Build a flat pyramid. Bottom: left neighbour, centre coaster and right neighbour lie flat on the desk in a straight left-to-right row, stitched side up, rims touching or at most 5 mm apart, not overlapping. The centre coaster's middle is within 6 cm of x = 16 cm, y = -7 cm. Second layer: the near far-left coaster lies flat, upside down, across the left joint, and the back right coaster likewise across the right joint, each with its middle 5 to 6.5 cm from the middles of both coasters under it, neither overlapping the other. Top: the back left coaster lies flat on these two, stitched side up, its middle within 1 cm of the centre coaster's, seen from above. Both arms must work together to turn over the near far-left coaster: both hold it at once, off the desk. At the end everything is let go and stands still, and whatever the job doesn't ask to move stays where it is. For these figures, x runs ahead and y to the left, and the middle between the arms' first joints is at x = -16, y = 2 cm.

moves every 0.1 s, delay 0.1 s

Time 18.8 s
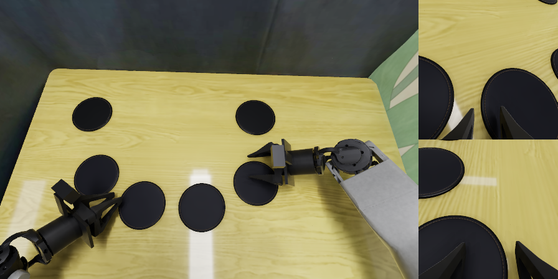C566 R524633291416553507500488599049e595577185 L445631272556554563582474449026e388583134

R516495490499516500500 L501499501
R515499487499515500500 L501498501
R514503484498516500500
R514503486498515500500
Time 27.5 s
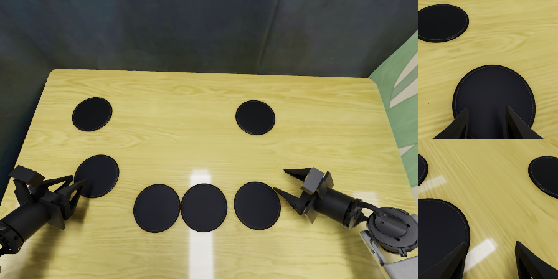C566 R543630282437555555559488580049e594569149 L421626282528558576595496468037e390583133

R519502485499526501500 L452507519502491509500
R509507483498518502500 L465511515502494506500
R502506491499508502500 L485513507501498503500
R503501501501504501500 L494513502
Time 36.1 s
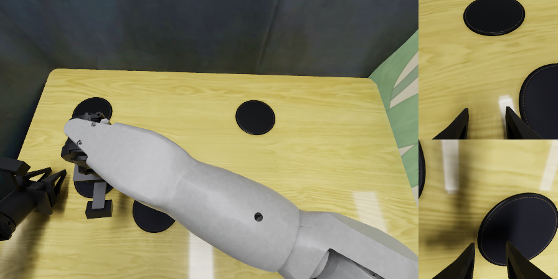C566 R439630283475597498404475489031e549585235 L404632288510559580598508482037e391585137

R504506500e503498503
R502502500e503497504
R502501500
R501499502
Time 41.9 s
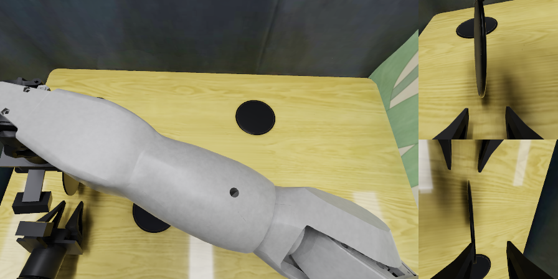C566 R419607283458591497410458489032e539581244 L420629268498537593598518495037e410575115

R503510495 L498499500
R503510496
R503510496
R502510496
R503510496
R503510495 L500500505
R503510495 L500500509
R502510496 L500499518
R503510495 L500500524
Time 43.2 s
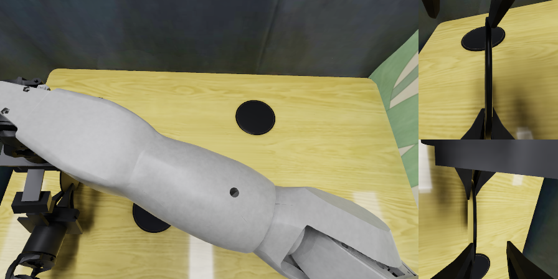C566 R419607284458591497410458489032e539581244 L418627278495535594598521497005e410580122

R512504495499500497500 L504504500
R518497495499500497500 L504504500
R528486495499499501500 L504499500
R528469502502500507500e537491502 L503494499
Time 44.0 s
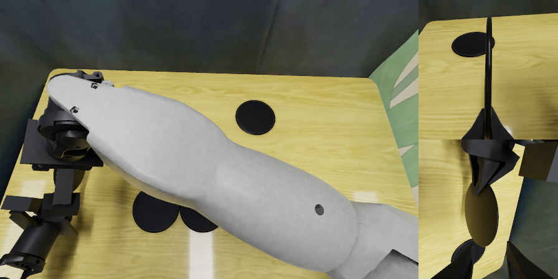C566 R432594282437578500423438486032e560580236 L421619277507536593600503491004e408579120

R523483489505499534500 L504453487502509467497
R523478491506499535500e544501448 L504454487502509467497
R524473494508500538500e539498451 L503454488502509467497
R524470492508499541500e533497454 L503455488502509468497
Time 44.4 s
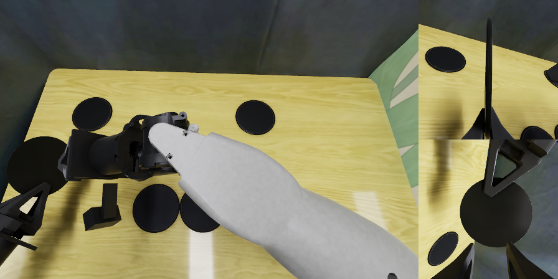C566 R438590279411546503454413481032e576582219 L422601273534524591588458478004e404574115

R523472493509499544500e523501457 L504455488502509468497
R522475492510498548500e510505460 L503456488502509468497e515501498
R513488490510498550500e493514465 L502464491501507473497e520503500
R505495488511498553500e472523470 L502470494501505478497
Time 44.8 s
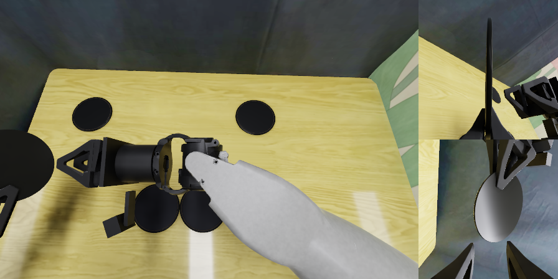C566 R442582277400508504491404474032e581583208 L423584268552502585557425467004e405573114

R493497488510498549500e458527479 L502482496501503488497
R481496487510498545500e446530487 L500490499501501496497
R468489487508498534500e445527495 L499496500e514503502
R459484489505498521500e449522501 L500497500e516504503
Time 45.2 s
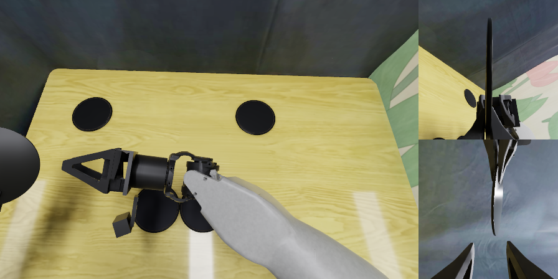C566 R441582276405468503529410467032e574588203 L424578266555493583543417465004e409573114

R463479496503499511500e461514505 L500497501
R474475501502500505500 L501497501
R490481506502501502468 L500497501
R498488507502501501468
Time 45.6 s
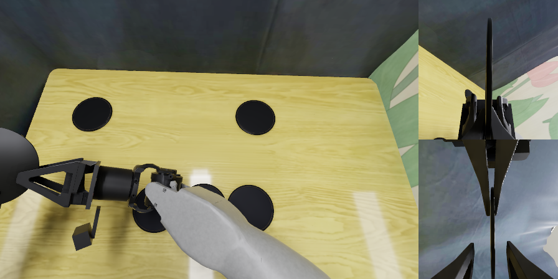C566 R428579271410456500542415467025e561593203 L424578266555493583543417465004e413574114

R500491505502501501483 Le509502502
R500492504 Le509502501
R500492504
R500492504
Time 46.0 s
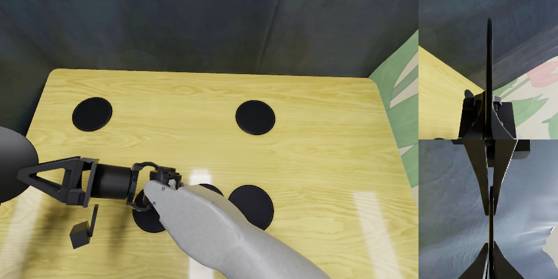C566 R428578272410456500542416466004e561593203 L424578267555493583543417465004e414575115

R501494504
R501496504
R501496504
R501497503
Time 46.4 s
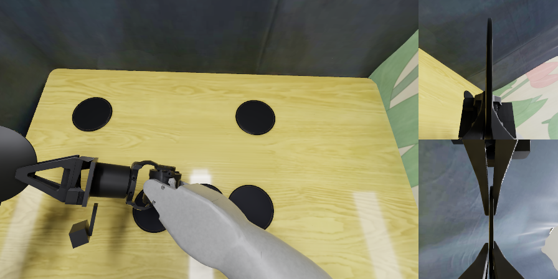C566 R428577272410456500542416465004e561593203 L424577267555492583543417465004e414575115

R501498503
R501499502
R501499502
R501499502
hold
L500501499500500500535
L500501499500500500535
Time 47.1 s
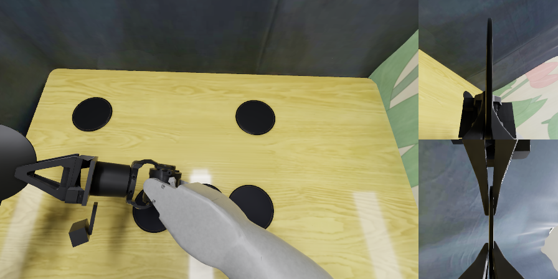C566 R428577273410456500541416465004e561593204 L424577267555492583543417464008e414575115

L500501500500500500527
R497503493 L500500501500500500507
R497503493
R498503495
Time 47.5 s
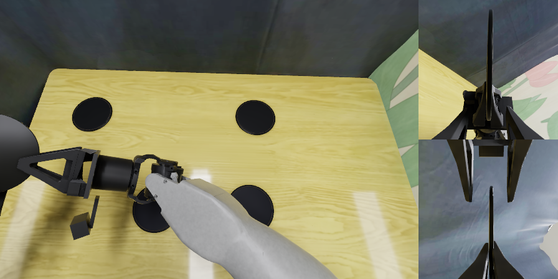C566 R429576275411455502541417463004e561593204 L424577267555492583542417464038e414575115

R499502497
R503502498 L498500497
R507505498 L496500494
R520512498498501499497 L491502486
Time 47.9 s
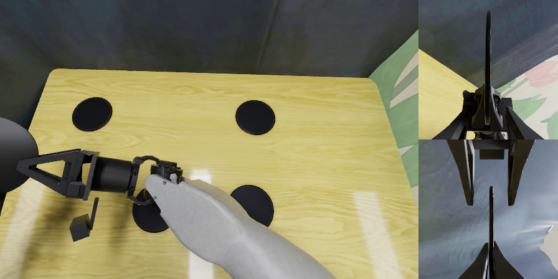C566 R429576274411455501541417464004e562593204 L424577266555492583542417464038e414574114

R532518498497503497497 L486503480
R541527496491509492497 L486505481499499501500e506487486
R545530494486514488497 L490505486499499502500e509491490
R541528488483516486497 L494511503498498510500
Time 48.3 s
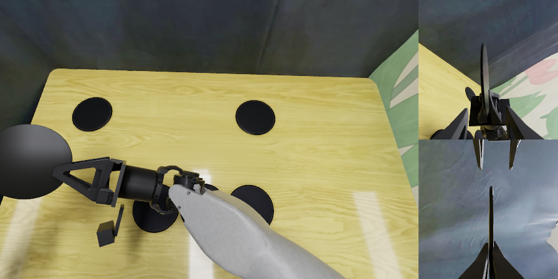C566 R440583274408463512532411467004e570591196 L418578260555493583544417465038e414570110

R527521487487511489497 L499508507499498509500
R525518487487512489497 L498508515499498512500
R518510494490510492497 L500504511500499508500
R526510493488513491497 L498514523499497518500e498516517
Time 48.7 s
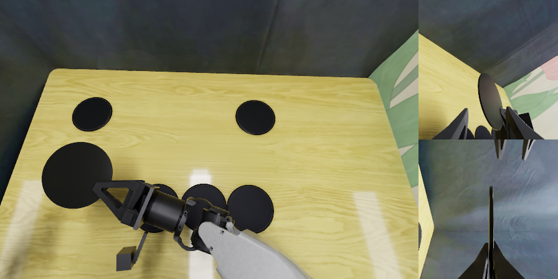C566 R451592270407483534511402481004e582586181 L417583262553503585556423468038e414571111

R520514492490509492497 L498510518499498514500e503513514
R529521490487513488497 L497515527499497520500
R534525487482518484497 L497522534498495527500
R542525486479522482497 L496529541496494535500
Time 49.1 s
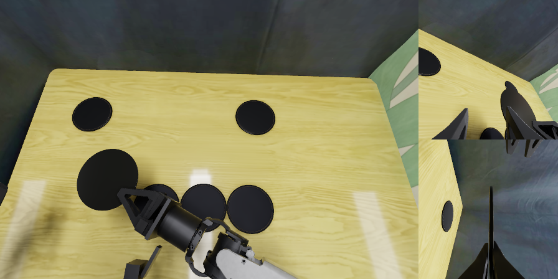C566 R461599269414506552492400498004e589580171 L416590271546520587576440474038e413577118

R541529481478520482497 L495524544497495534500
R539528482479520483497 L494524544497496534500
R532526487484517486497 L495522537497496528500
R525524491488513489497 L495517531498497523500e489516532
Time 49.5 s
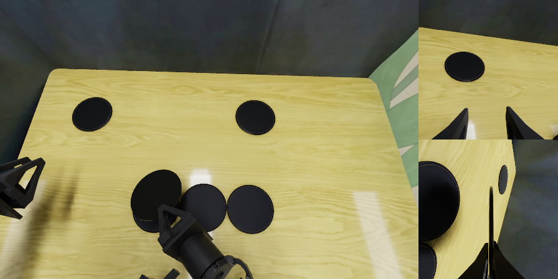C566 R477611263439543566471410532004e594574159 L415602287523542588597482483038e406585130

R514521496493508494497 L497510520499498514500
R507518500497504497497 L498506511499499507500
R501510501 L500502504
R500506500
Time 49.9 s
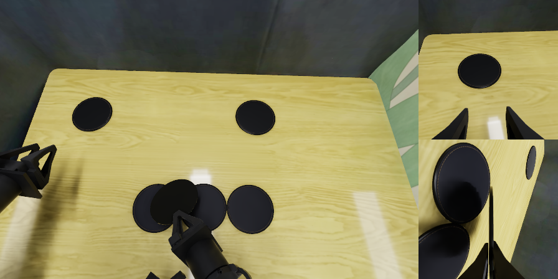C566 R483619262449554567467416543004e593573156 L414605294513547588599499486038e403589138

hold
hold
hold
hold
hold
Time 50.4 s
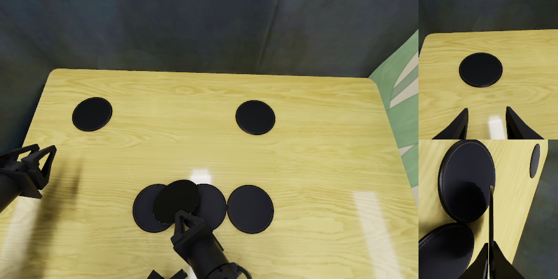C566 R483621262450554567467416543004e593574156 L414606294513547587599499486038e403589138

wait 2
R499501500
R499502499
R498504499
R497506498
R498506498
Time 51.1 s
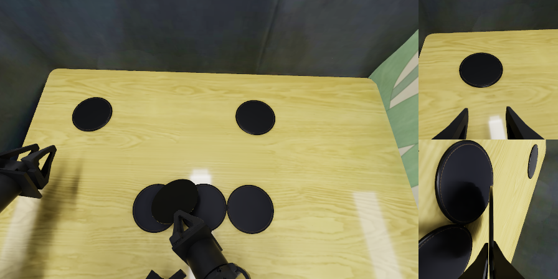C566 R483620262450554568468416543004e592574156 L413606294512547587599499486038e403589138

R499505499
R501504498500500500523
R502505497500500500523
R504509493500500500518
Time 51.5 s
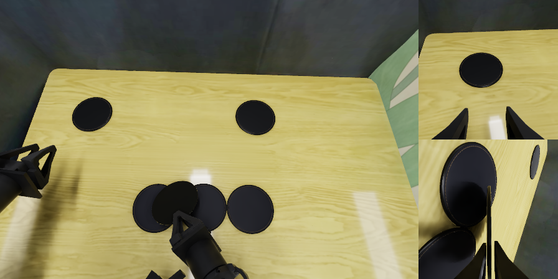C566 R482622261450553568468415543015e592574155 L413606294512547587599499486038e403589138

R507513491
R508516488
R510516488
R511514487
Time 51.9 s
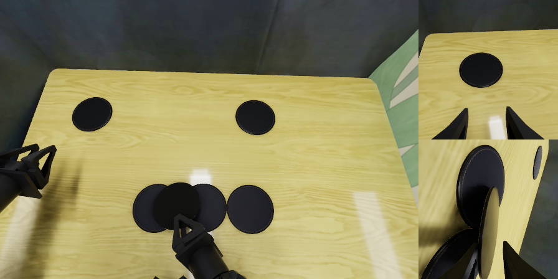C566 R484626258449552568469415542025e593573153 L413606294512547587599499486038e403589138

R511512487
R510504487
R509498488
R508495493
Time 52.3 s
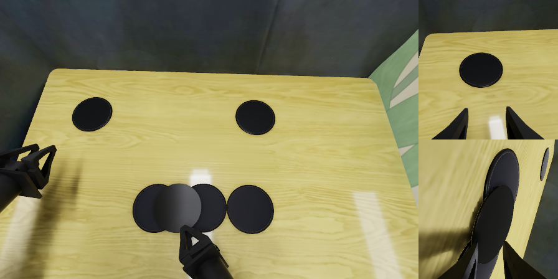C566 R486629254449553568468415542025e595570151 L413606294512547587599499486038e403589138

R504492498
R503496500
R503499500
R503501500
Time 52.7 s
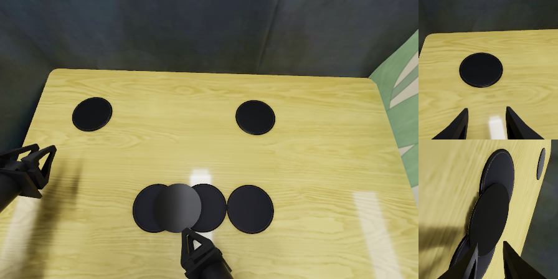C566 R487626252449553568468415542025e597568150 L413606294512547587599499486038e403589138

R503502500
R502501500
R502501500
R502501500
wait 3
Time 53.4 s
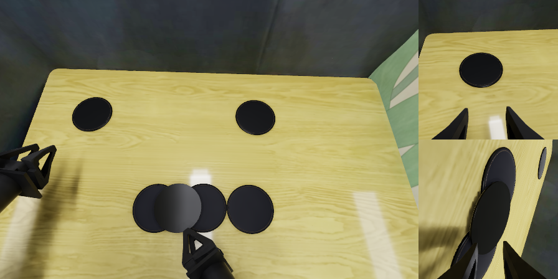C566 R488627252449553568468415542025e597567150 L413606294512547587599499486038e403589138

hold
R506500508498503503525
R513501517496505506525
R526500535494510512514
R534500546491515516500
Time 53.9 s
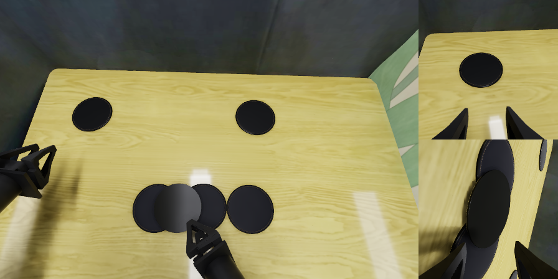C566 R492627256450553568477416549048e597567150 L413606294512547587599499486038e403589138

R541501554489518518500
R539500555489518520500
R538500556489517521500
R540500557489518520500
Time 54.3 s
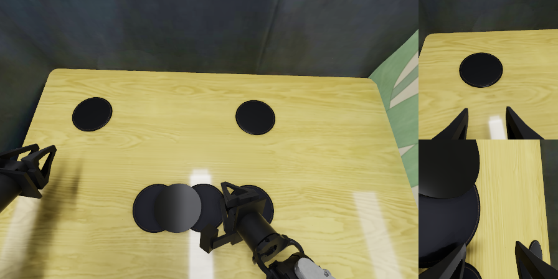C566 R509627277453552571512424564049e595571153 L413606294512547587599499486038e403589138

R541500559489518520500
R539500559490518520500
R539500559490518520500
R540499560489519520500
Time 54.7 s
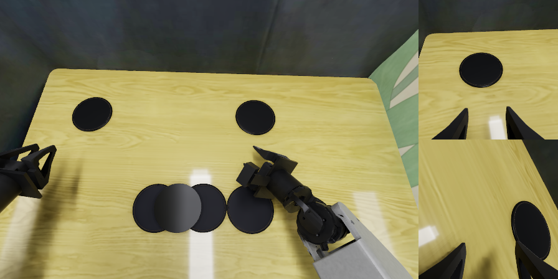C566 R527628300457552574548444567049e588579160 L413606294512547587599499486038e403589138

R541498561489519520500
R540497562489519520500
R537499558490517519500
R533500554491516517500
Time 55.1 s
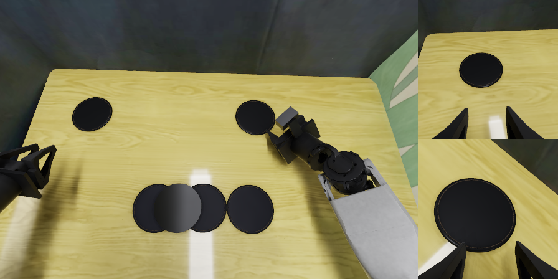C566 R545629322462554575577473558049e579587173 L413606294512547587599499486038e403589138

R521504537494511512500
R510507523497506507500
R501507509499502503500
R497506502
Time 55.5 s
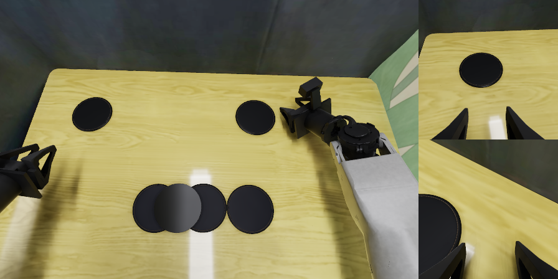C566 R554630335466554577587488548049e573590185 L413606294512547587599499486038e403589138

R496503500
R496501501
R497501501
R497501500
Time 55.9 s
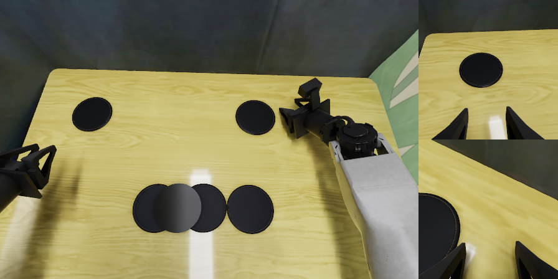C566 R554631336466555576587489547049e572591186 L413606294512547587599499486038e403589138

R497501500
hold
hold
hold
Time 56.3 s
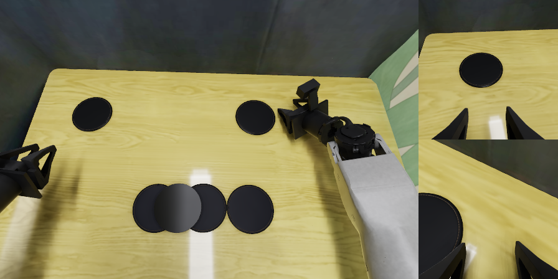C566 R554631335465554576587489548049e572591186 L413606294512547587599499486038e403589138

hold
R501502500
R501503501
R501507501
R500510501
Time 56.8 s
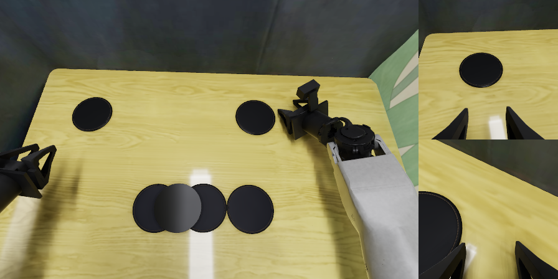C566 R554632335465554576587489548049e572591186 L413606294512547587599499486038e403589138

R499509501
R499506501
R496506500
R494506498
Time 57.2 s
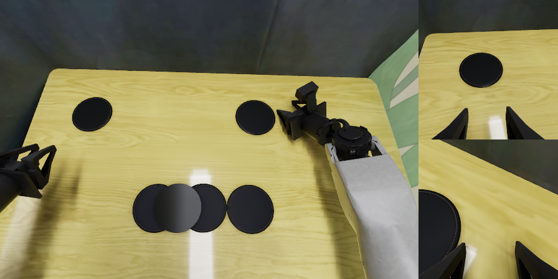C566 R554634336465553577587489548049e571591186 L413606294512547587599499486038e403589138

R489505497
R485504496
R481504495
R481504493
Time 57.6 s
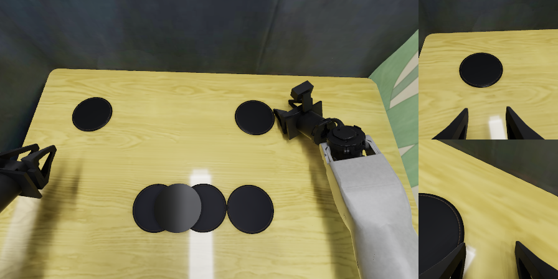C566 R551634337466553577587488547049e570592186 L413606294512547587599499486038e403589138

R481504493
R481504493
R480504494
R479505493
